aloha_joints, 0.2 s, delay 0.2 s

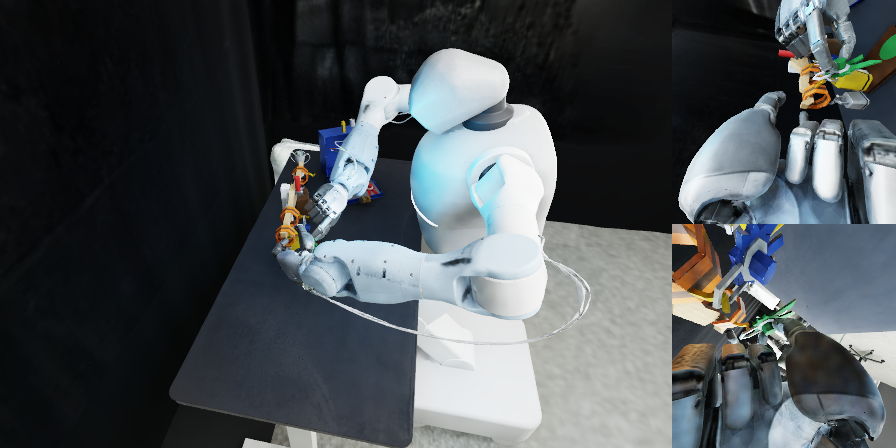R joints 98 -17 -24 93 -135 -24 -25, 440 182 230, 52 59 -62, -27 -58 -77, 17, tips -51 -81 195, -47 -103 195, -27 -76 98, -7 -80 92, 11 -87 83. L joints -51 -103 136 100 4 16 -18, 479 250 301, 11 -98 -16, 57 20 -79, 38, tips -50 73 198, -49 120 198, -22 76 100, -3 78 94, 16 85 83. Camera 309 932 973, 7 -74 -67, -100 -10 0
[-0.892, -1.795, 2.371, 1.741, 0.062, 0.276, -0.310, 0.39, -0.050, 0.073, 0.198, -0.049, 0.120, 0.198, -0.022, 0.076, 0.100, -0.003, 0.078, 0.094, 0.016, 0.085, 0.083, 1.707, -0.298, -0.425, 1.618, -2.351, -0.421, -0.432, 0.17, -0.051, -0.081, 0.195, -0.047, -0.103, 0.195, -0.027, -0.076, 0.098, -0.007, -0.080, 0.092, 0.011, -0.087, 0.083]

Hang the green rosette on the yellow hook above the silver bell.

[-0.892, -1.795, 2.371, 1.741, 0.062, 0.276, -0.310, 0.42, -0.050, 0.073, 0.198, -0.049, 0.120, 0.198, -0.022, 0.076, 0.100, -0.003, 0.078, 0.094, 0.016, 0.085, 0.083, 1.698, -0.289, -0.427, 1.592, -2.349, -0.436, -0.422, 0.00, -0.051, -0.081, 0.195, -0.047, -0.103, 0.195, -0.027, -0.076, 0.098, -0.007, -0.080, 0.092, 0.011, -0.087, 0.083]
